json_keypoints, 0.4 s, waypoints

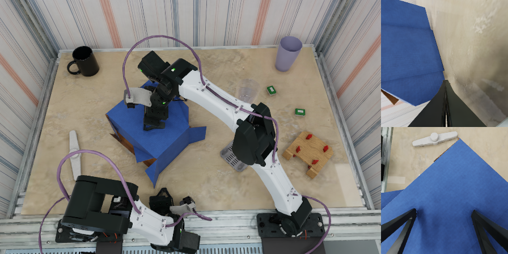R 317 131 159, -2 50 -87, 100 3 0, 90. L 112 85 34, 90 3 -44, -44 -9 -89, 0. Camera -169 -2 936, 50 0 -87, -2 -100 -1
{"right": {"points": [319.2, 71.5, 263.2, 262.2, 129.3, 159.1, 371.9, 133.0, 159.0]}, "left": {"points": [4.1, 81.4, 87.6, 107.1, 83.7, 25.3, 116.0, 85.4, 43.2]}}

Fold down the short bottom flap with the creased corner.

{"right": {"points": [319.3, 70.6, 250.4, 260.2, 124.8, 145.4, 371.0, 128.5, 143.5]}, "left": {"points": [10.3, 86.2, 94.1, 117.5, 89.2, 39.5, 125.1, 89.3, 58.0]}}
